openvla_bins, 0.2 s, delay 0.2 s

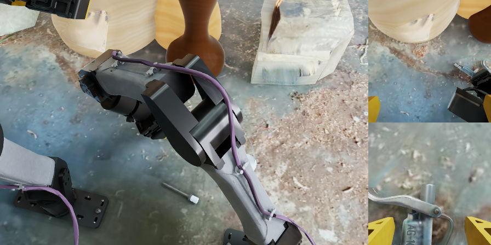R -49 -14 791, 52 20 83, 42 78 -45, 61. L -240 -218 594, 12 5 99, 96 24 -13, 93. Camera 708, 0 -50 -87

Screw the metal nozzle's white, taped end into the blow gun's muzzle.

129 130 130 128 128 128 167 128 128 128 128 128 128 255
